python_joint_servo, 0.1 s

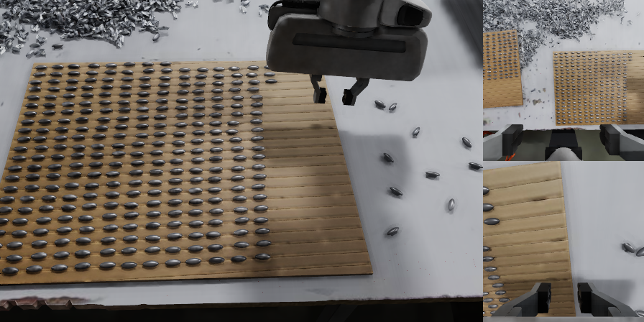R joints -1 22 7 -139 4 141 52, 411 -170 48, -33 5 -94, -7 -100 -3, 27. L joints 0 -39 0 -159 0 120 46, 329 234 317, 1 0 -100, -1 -100 0, 78. Camera -4 -14 499, 56 -4 -83, -3 -100 3
right.servo_j([-0.018, 0.384, 0.127, -2.420, 0.063, 2.466, 0.901])
right.gripper.move(0.027)
left.servo_j([0.008, -0.683, 0.003, -2.768, -0.002, 2.094, 0.804])
left.gripper.move(0.078)

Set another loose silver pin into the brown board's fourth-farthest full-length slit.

right.servo_j([-0.060, 0.377, 0.112, -2.416, 0.086, 2.359, 0.855])
right.gripper.move(0.028)
